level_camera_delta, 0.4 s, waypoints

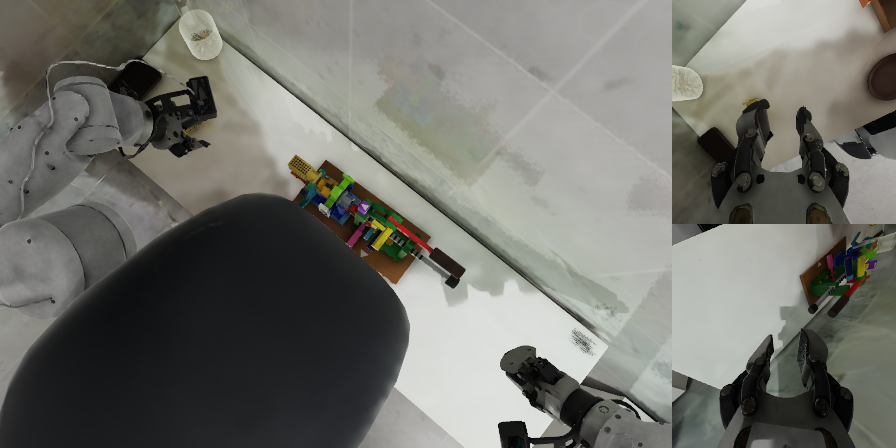R 288 822 -84, -51 74 44, -26 -62 74, 34. L -267 895 345, 44 87 23, 29 10 -95, 34. Camera 994, 0 98 18, 100 0 0

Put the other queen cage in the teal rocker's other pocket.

R500500500500500500499 L420550531505465471501
